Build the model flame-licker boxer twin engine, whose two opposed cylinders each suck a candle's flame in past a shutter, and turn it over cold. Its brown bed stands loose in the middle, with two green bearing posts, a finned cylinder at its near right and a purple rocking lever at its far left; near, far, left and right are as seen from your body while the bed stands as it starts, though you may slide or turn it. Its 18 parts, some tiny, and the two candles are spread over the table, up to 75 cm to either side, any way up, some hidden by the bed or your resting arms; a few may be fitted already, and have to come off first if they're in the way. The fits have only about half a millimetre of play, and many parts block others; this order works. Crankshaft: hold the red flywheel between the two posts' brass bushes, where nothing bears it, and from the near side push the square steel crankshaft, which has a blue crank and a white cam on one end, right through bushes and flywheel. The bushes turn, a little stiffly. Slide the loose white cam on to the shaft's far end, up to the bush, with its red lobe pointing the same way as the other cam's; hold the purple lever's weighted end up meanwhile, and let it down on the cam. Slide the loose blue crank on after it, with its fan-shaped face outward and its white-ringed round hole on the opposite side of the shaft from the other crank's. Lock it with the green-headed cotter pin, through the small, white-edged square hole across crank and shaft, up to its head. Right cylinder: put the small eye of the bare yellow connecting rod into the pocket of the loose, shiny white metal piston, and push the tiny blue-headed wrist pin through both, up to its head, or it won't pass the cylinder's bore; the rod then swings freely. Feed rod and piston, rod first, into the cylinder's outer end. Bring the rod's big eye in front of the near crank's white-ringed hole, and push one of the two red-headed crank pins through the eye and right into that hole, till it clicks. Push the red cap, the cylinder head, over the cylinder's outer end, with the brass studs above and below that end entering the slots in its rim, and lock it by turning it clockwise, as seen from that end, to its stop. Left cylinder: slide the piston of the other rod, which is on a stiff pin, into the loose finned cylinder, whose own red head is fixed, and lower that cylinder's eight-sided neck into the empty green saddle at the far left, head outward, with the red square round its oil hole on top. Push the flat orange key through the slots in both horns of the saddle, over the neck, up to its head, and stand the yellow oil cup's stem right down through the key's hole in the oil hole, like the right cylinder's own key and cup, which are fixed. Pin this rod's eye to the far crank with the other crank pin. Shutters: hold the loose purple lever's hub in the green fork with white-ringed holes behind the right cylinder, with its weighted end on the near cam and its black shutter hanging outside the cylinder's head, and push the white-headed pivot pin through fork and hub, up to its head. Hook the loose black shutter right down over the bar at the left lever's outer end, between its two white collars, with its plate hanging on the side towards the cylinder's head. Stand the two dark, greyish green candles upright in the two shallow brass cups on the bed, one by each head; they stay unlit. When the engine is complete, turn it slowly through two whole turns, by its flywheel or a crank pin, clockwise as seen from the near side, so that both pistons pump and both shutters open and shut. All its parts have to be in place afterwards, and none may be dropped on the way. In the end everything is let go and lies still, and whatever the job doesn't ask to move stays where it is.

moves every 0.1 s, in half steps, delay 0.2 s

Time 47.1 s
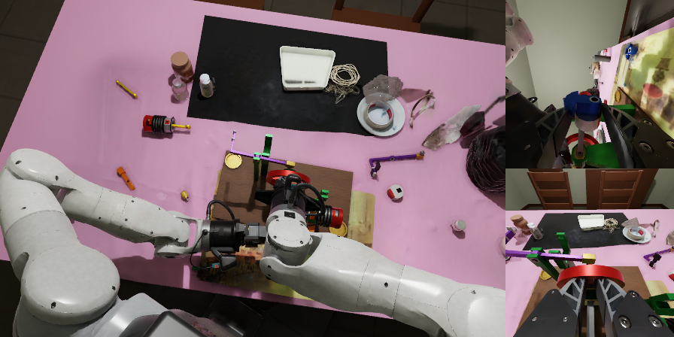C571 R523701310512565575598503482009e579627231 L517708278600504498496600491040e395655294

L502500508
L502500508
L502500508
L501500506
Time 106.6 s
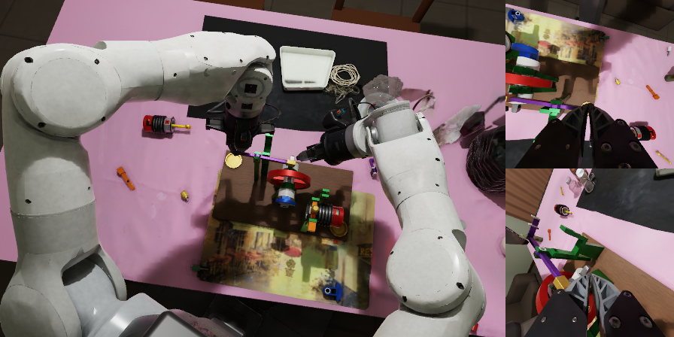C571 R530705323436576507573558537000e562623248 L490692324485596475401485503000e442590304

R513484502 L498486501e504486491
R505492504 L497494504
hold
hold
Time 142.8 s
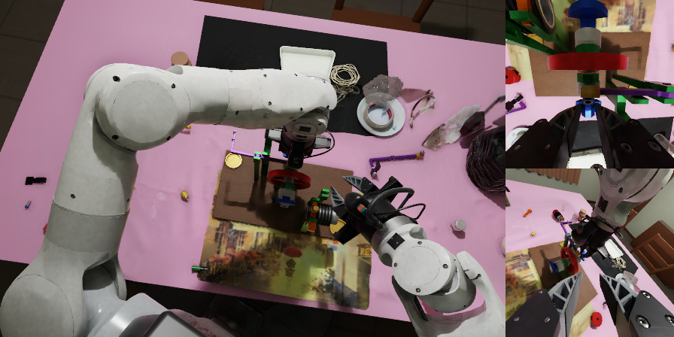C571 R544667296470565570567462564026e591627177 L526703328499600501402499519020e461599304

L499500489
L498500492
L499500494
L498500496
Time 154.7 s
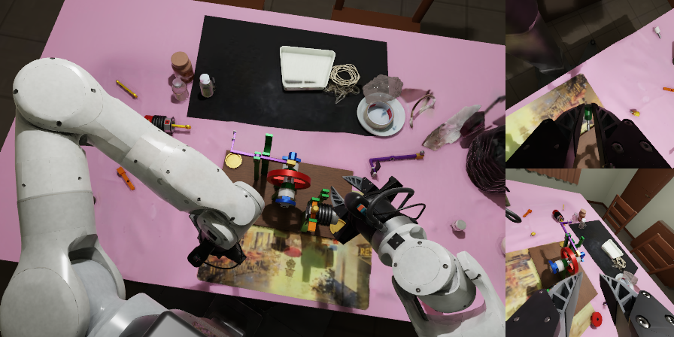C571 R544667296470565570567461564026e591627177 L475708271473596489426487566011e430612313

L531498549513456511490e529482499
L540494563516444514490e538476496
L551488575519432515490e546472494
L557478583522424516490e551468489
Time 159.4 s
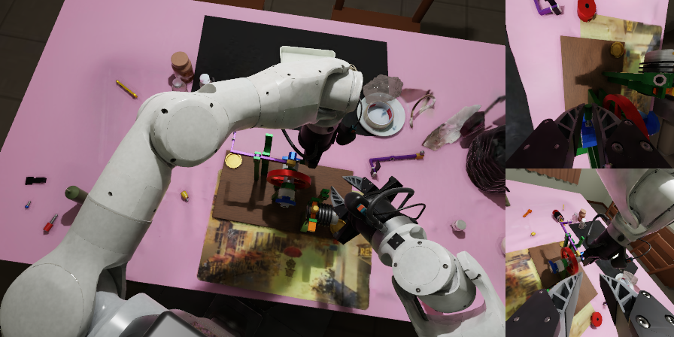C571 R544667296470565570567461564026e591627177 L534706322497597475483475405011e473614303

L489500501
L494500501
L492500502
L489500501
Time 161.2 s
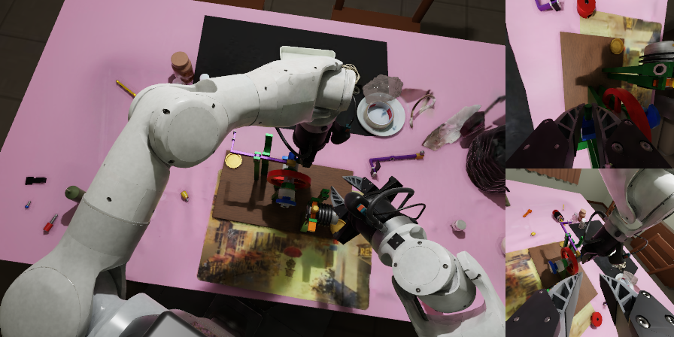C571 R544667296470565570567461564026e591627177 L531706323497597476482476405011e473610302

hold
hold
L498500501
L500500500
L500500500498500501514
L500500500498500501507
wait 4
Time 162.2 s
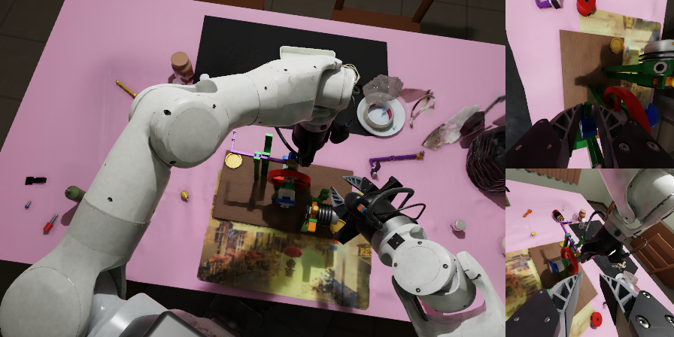C571 R544667296470565570567461564026e591627177 L531706323496597475483475405018e473610302

hold
L502496499
L501492502
L502484504
L501478506
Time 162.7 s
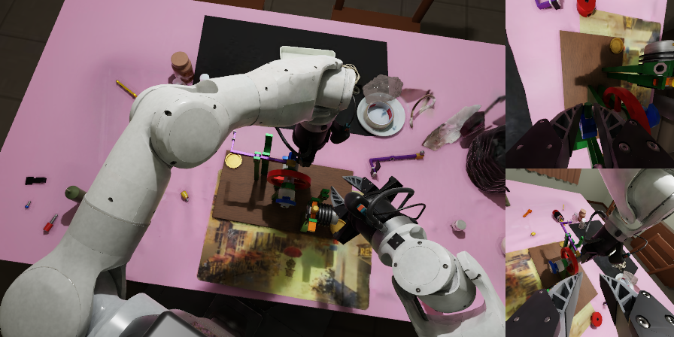C571 R544667296470565570567461564026e591627177 L531705323496597475482475405018e473610302

L502474508e507478487
L503472510e509476486
L500482509
L501492506
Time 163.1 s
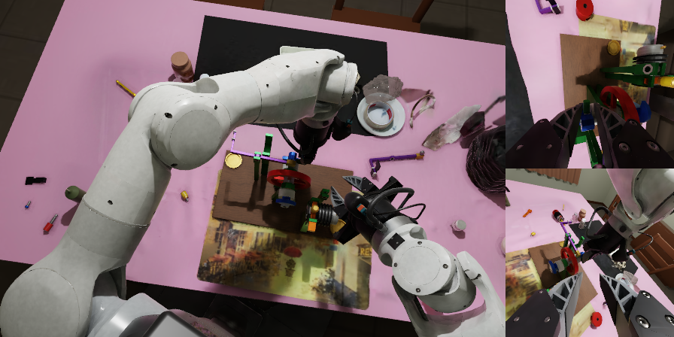C571 R544667296470565570567461564026e591627177 L531701324496597475482474405018e474608301

hold
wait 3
R514520509495498494500e502498517
R544564524481494481500e507488553
R571594533467492468500e508478584
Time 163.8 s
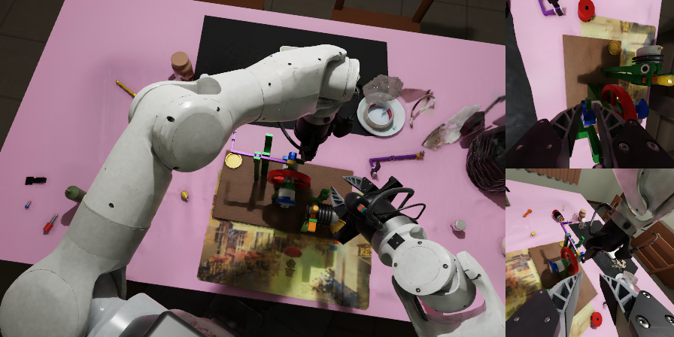C571 R546668296471566569566461564026e591626180 L531700325496597475482475405018e474607300

R564572527473492469500e503476575
R527526517488496486500e501486540
R503500510
R497496504
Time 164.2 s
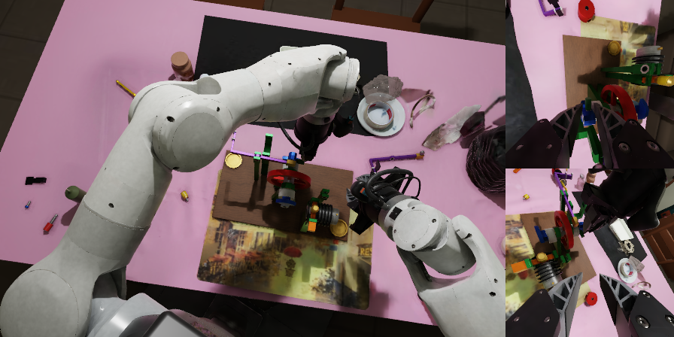C571 R557683300481581555557463573026e592624189 L531700325496597475482475405018e474607300

hold
hold
R505512502498498496500e500500504
R527548504492498489500e500500521
R555598501480496479500e497502542
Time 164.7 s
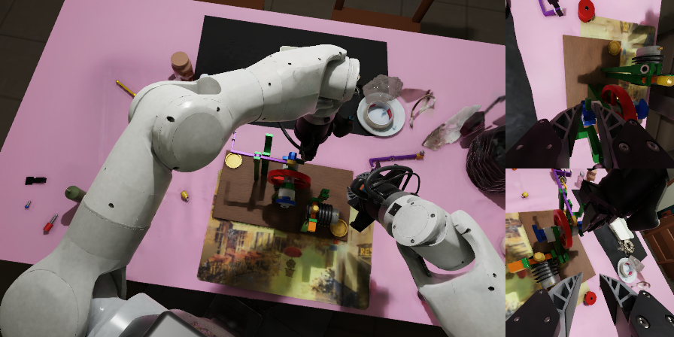C571 R557683301482581555556463574026e592623192 L532700325496597475482475405018e474607300

R582640493470494468500e495504564
R609664479463490456500e489506578
R632668460456484446500e483508588
R657650447453478437500e477510593
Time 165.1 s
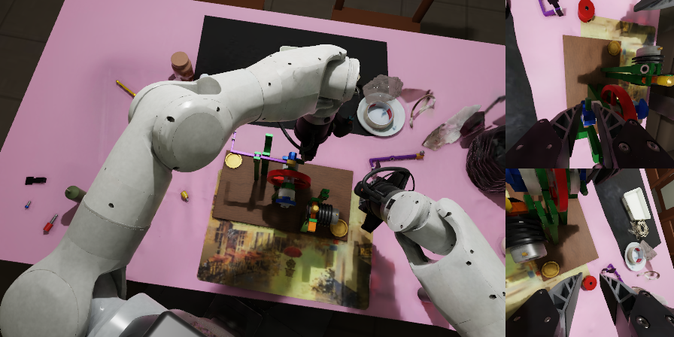C571 R572704300497591541547465581026e591624200 L532700325496597475482475405018e474607300

R677614445452474430500e470512593
R681568453453472428500e465512588
R669522470457470432500e463512580
R643488488464472440500e466510565
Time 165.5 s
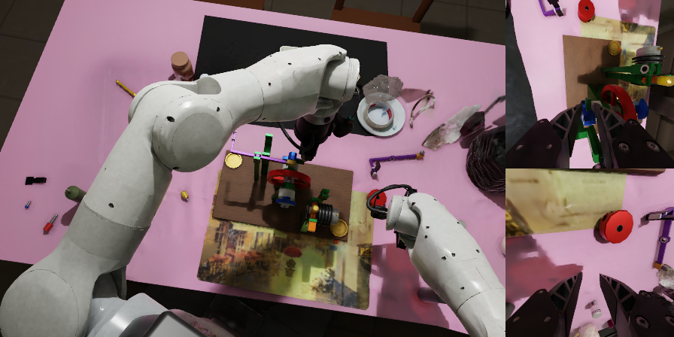C571 R613732287544589510516481597026e586625218 L532700325497597475482475405018e474607300

R607470502473478453500e471508549
R558478508483486473500e482506530
R521492505493494488500e491504514
hold
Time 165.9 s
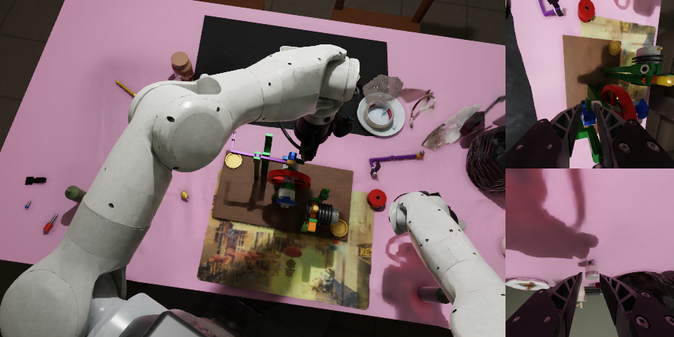C571 R635729285569573502499498600026e581627228 L532700325497597475482475405018e474607300

R499504498
hold
hold
hold
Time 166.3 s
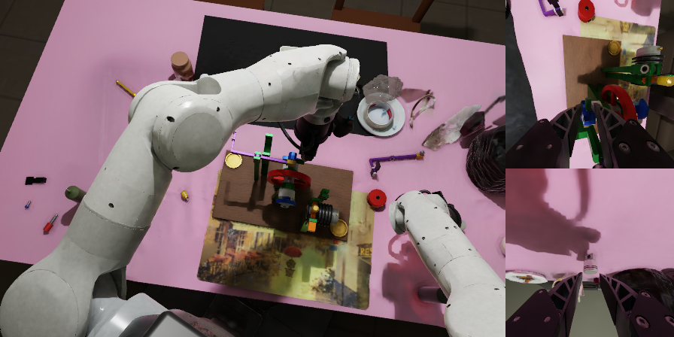C571 R636728285571570502497499600026e580627230 L532700325497597475482475405018e474607300

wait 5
R500500500500500500513
R500500500500500500513
R500500500500500500507
hold
hold
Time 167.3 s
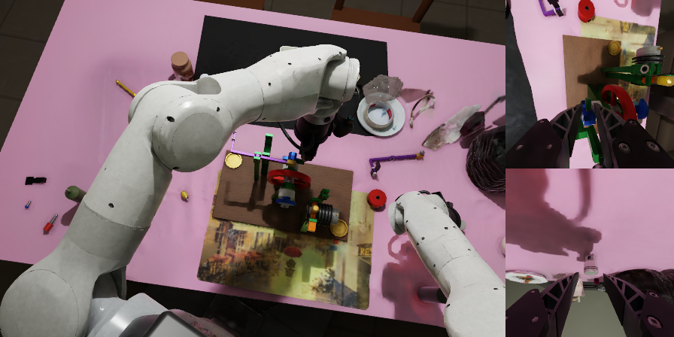C571 R636728285571570502497500600039e580628230 L532700325497597475482475405018e474607300

hold
R507508501
R514516502498500501500
R517522502
R517522502
R512518501
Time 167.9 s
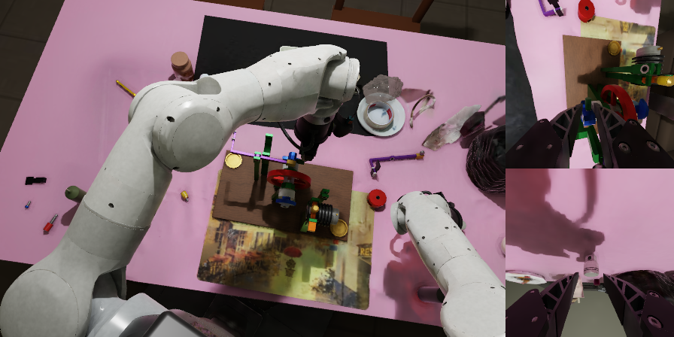C571 R639730286571570502497500600039e580629230 L532700325497597475482475405018e474607300

R506514499
R503510501
R503506501
hold
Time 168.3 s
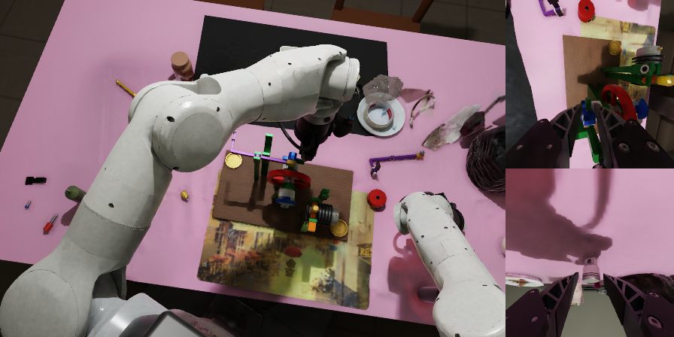C571 R641733286571570502497501600039e579632231 L532700325497597475482475405018e474607300

hold
R499502503501500502461
R499502503501500502461
R498500501500500500474
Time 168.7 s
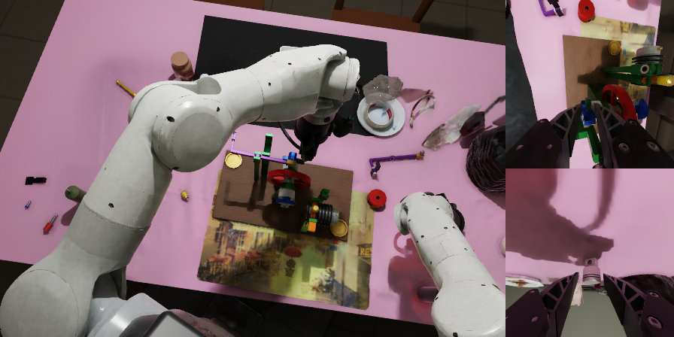C571 R641733286571571502497501600027e579633231 L532700325497597475482475405018e474607300

R497500499500500500474
R498500501500500500474
hold
hold
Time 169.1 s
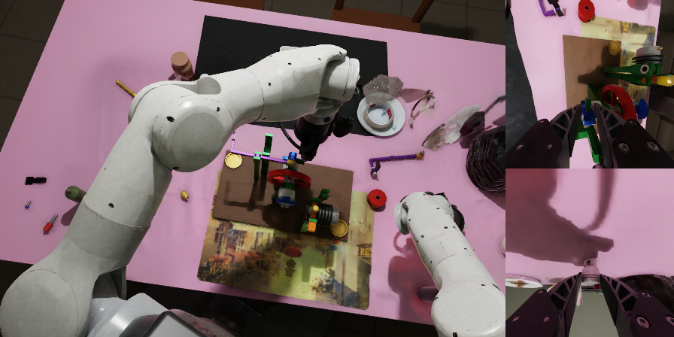C571 R641733286571571502497500600027e579633231 L532700325497597475482475405018e474607300

R499494498
R499486498
R502468499
R506454499
R507466501
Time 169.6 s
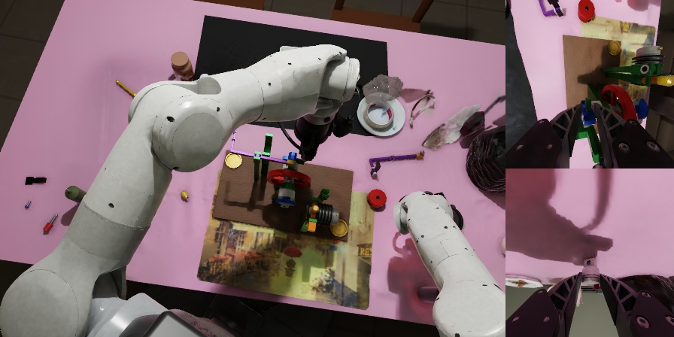C571 R640732286570571502497501600027e579631231 L532700325497597475482475405018e474607300

R507484501
R504496498
R504496498
R504496498
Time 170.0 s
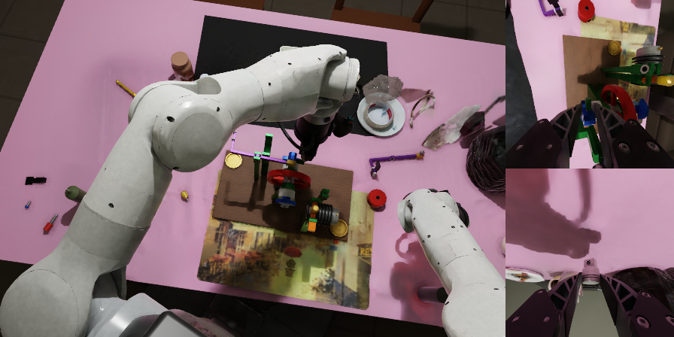C571 R641728286571571502497501600027e580628230 L532700325497597475482475405018e474607300

R504496498
R504496498
R504496498
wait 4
L498502501e496498502
L500504504501498497500e493500504
L503508510502496495500e487500509
L502514512502494490500e481502512
L503518514502492487500e476504515
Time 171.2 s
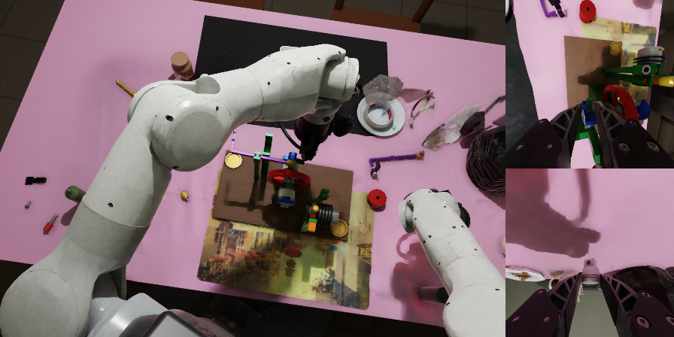C571 R641727286571571502497500600027e580628230 L532700325498597476483476404018e473607301

L501518520502490487500e472506519
L506518524503488485500e468510521
L506522529504486482500e464512521
L505522531503482480500e459512521
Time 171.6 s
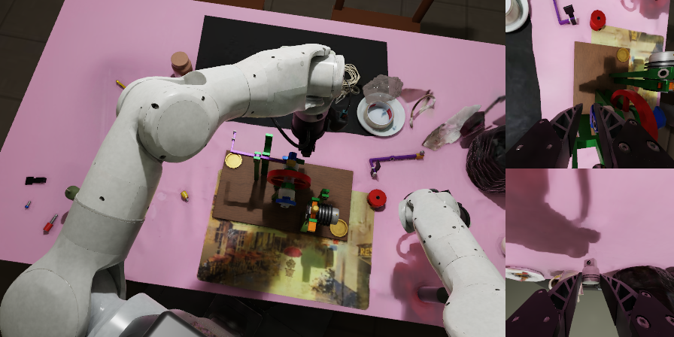C571 R641727286571571502497500600027e580628230 L533703330508597479487480403018e469607304

L503520537505480479500e454514524
L502516542508476480500e449516522
L499514546508472480500e446516522
L495510550508470480500e443518521
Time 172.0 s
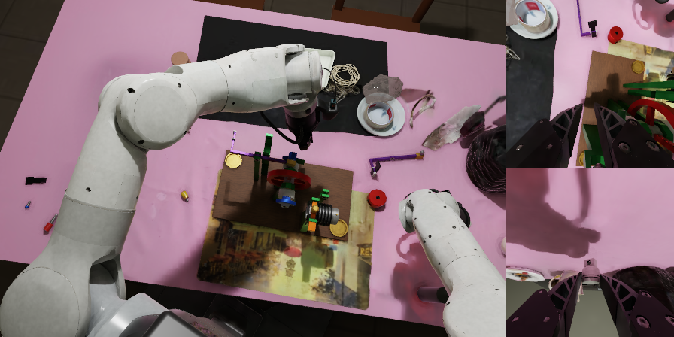C571 R641727286571571502497500600027e580628230 L535707339527596488500488401018e459610309

L486508555509468479500e438518519
L477504559510464481500e434518517
L466502561510460484500e434520512
L458500563508458485500e433520510
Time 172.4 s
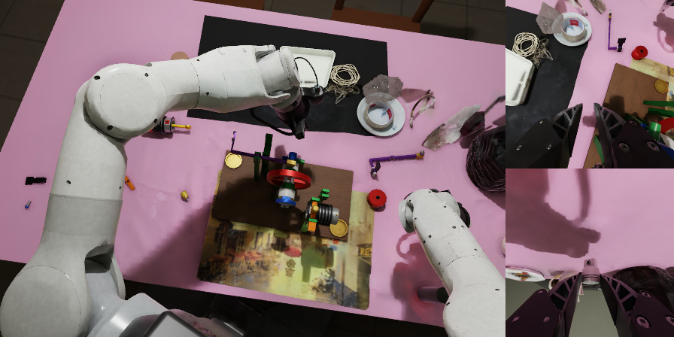C571 R641727286571571502497500600027e580628230 L533708350540592502519494402018e449613312

L445498563508456489500e433520506
L431496563507454492500e431520502
L422496559508452494500e429520499
L411498554507452496500e430520496
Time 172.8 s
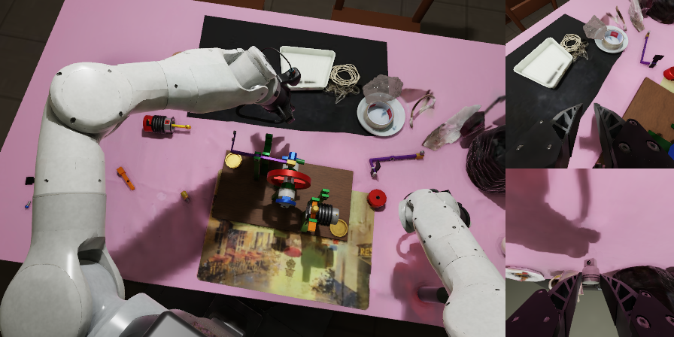C571 R641727286571571502497500600027e580628230 L523708365544587523549498413018e435617314

L402498542504454498500e432520491
L393496538503454501500e433518488
L389496529502454504500e438518485
L387498517501454506500e442516483
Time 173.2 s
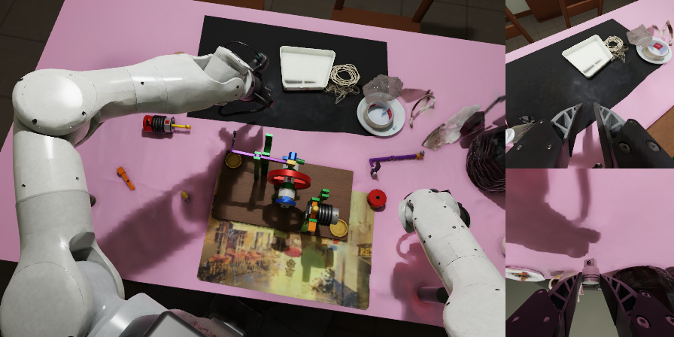C571 R641727286571571502497500600027e580628230 L504707376534584541576501435018e421621313

L387498508499458507500e442514481
L389498500497462508500e446514479
L391496494496462509500e450512479
L398496486496466509500e455510479
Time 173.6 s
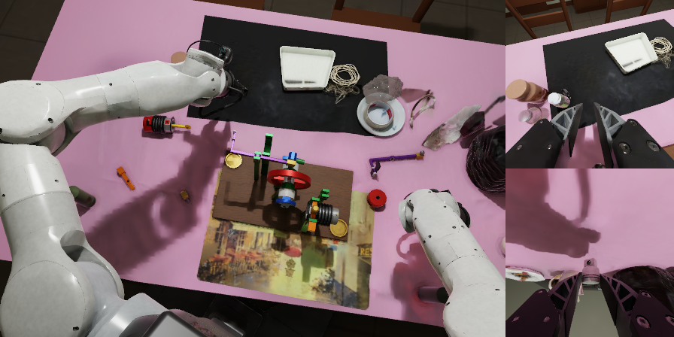C571 R641727286571571502497500600027e580628230 L480706380515585550593506463018e410623309

L405496482496470509500e459508478
L415496479496472509500e462508479
L427494477496476509500e470506482
L439496478497482506500e473504483
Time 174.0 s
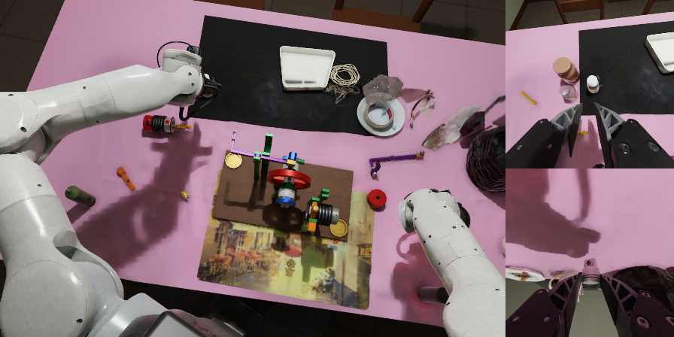C571 R641727286571571502497501600027e580628230 L457705378494587549598513488018e400625305

L452496482496486505500e478504484
L465496485497490504500e485504490
L481498490499494503500e490502494
L491500496e496502497
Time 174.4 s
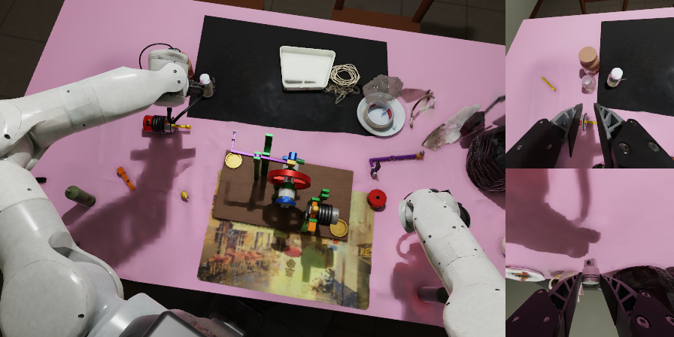C571 R641727286571571502497501600027e580628230 L447704374485588546599517499018e396626302

hold
hold
hold
hold
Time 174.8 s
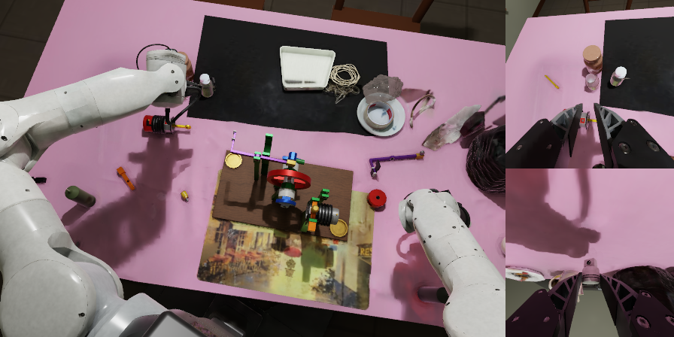C571 R641727286571571502497501600027e580628230 L446703374485588545598517500018e395627302

hold
L493506504500496500500e501502502
L482520518503484496500e507508505
L470540538505470493500e517516511
L455558553507458492500e526524516
L436572559512450493500e532534517
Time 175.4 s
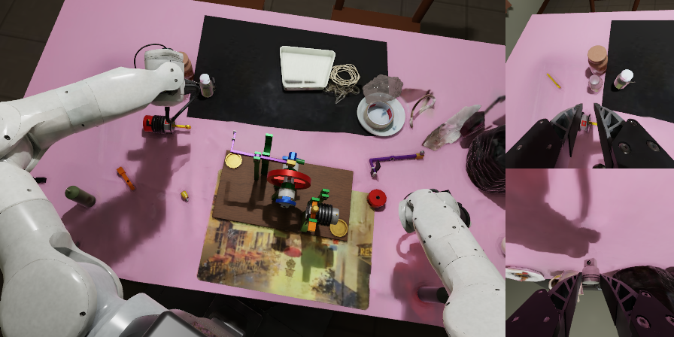C571 R641727286571571502497501600027e580628230 L443707378482587545598515512018e397629303

L416580560516446496500e533540516
L402584554520444499500e534546514
L392578543522444502500e532550510
L391572528521450505500e530550505
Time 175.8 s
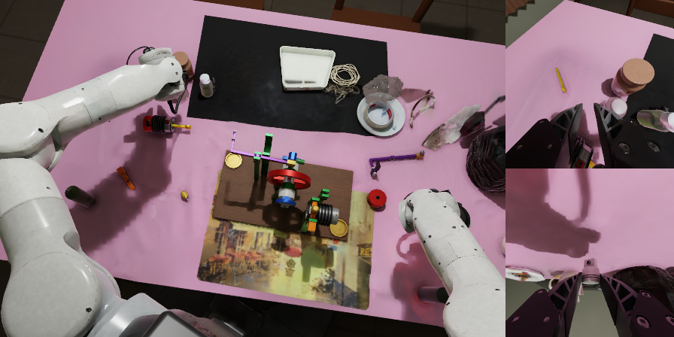C571 R641727286571571502497501600027e580628230 L429720389470584546589508545018e402635305

L400560516519458506500e523546501
L420544506517468507500e517536498
L451526501510482506500e511522499
L483512498504494503500e504510500
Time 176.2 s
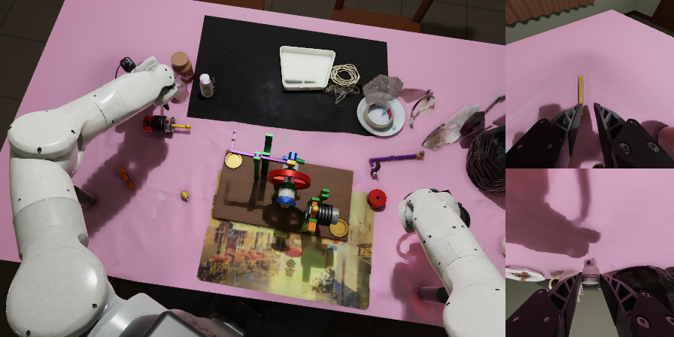C571 R641727286571571502497501600027e580628230 L406733395450574545567500574018e408644306

hold
L504502503
L504500503
hold
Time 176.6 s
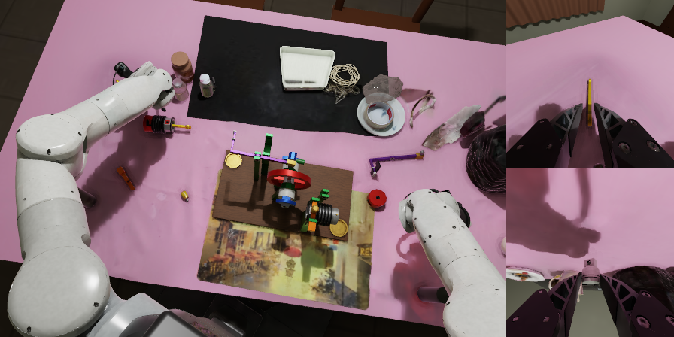C571 R641727286571571502497501600027e580628230 L404735394448573544565500576018e409646306

L505500502
L505500502
L505500502
hold
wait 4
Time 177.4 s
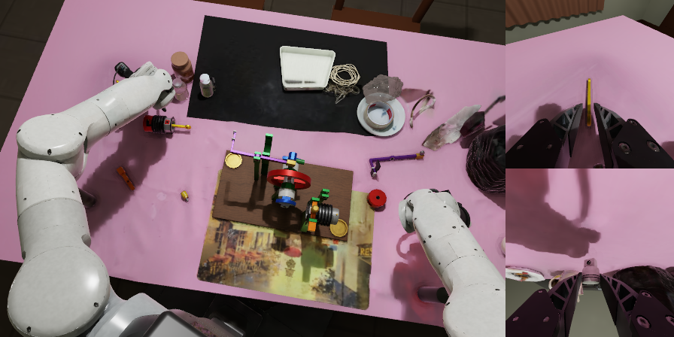C571 R641727286571571502497501600027e581628229 L404735394448573544565500576018e409646306

R484504486499506512490e507494487
R435508457497520538490e524478460
R373488443499530566490e538462426
R328442452500526581490e545454400
R322392471504512581490e540456386
R354372484509498565490e528466395
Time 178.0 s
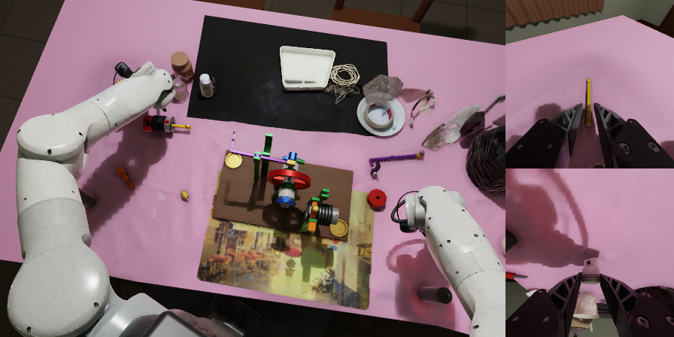C571 R615725276535593489511507599027e586623218 L404735394448573544565500576018e409646306

R415400488511494537490e517480425
R472454494505498513490e506492465
R496490497
hold
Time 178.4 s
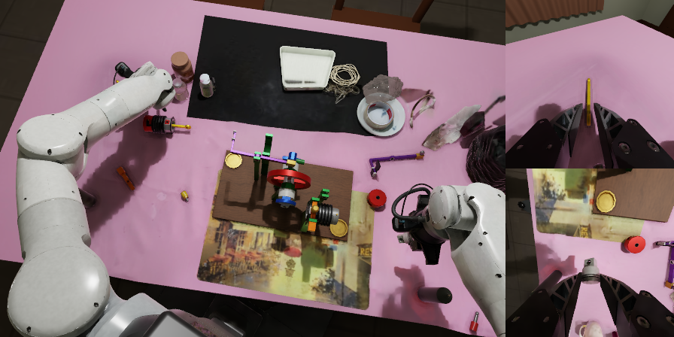C571 R595707274505600494507506600027e590618204 L404735394448573544565500576018e409646306

hold
hold
R484504499501500506490e501504497
R444512498501500520490e503514492
R393522493503502537490e505528488
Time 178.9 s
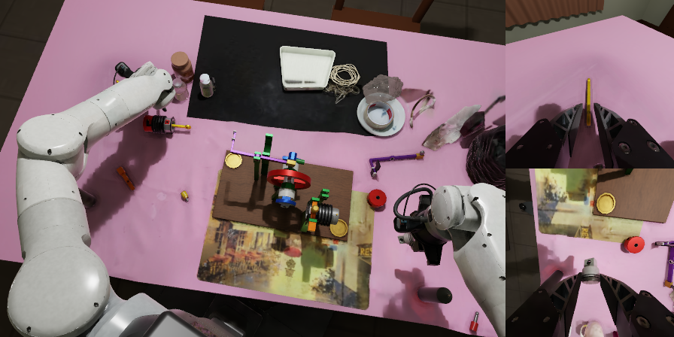C571 R594707274503600494508506600027e590619202 L404735395448573544565500576018e409646306

R350522486502506551490e507540483
R323510478499508562490e506548477
R309488472496510570490e506552472
R312466465495510573490e503554467
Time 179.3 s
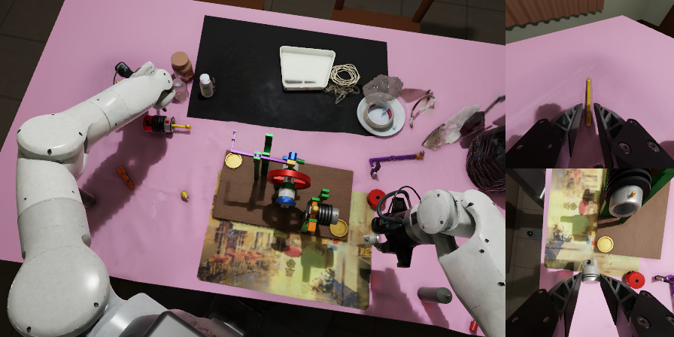C571 R565708273469595497509506599027e591624199 L404735395448573544565500576018e409646306

R329444463494510571490e502550461
R353428462492512567490e499546460
R381422463490510559490e497538461
R411428468491508548490e498530465
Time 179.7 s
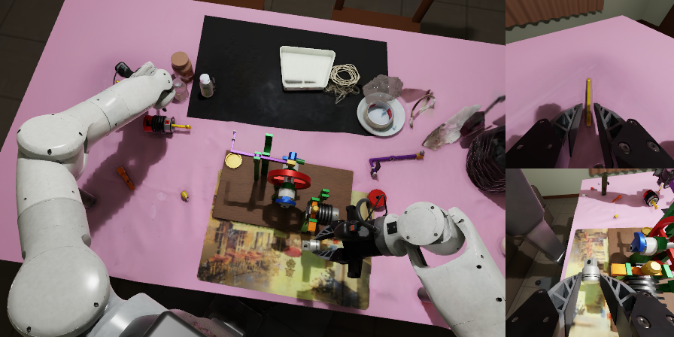C571 R529695267426567498511514598027e592633194 L404735395448573545565500576018e409646306

R440442475492506536490e497522472
R467466484496504522490e497512481
R486490491497502508490e500506491
R498498496
